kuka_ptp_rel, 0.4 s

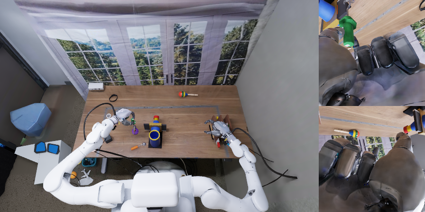R joints -100 -57 28 -98 0 36 7, 430 -374 216, 27 65 -71, -96 20 -19, 51, tips -50 -139 228, -47 -201 228, -17 -149 123, 4 -150 118, 19 -160 112. L joints 58 85 -2 -137 -4 17 -26, 483 148 306, 2 -23 -97, 100 -7 4, 14, tips -64 149 220, -66 174 223, -35 144 125, -13 145 122, 3 153 113. Camera -113 -18 1442, 53 -2 -85, -7 -100 -2

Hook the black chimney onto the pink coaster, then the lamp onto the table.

R: GRIP(49.6)
L: PTP_REL {A1 -4.00, A2 -8.35, A3 11.54, A4 -6.17, A5 12.44, A6 20.32, A7 0.05}
L: GRIP(0.0)
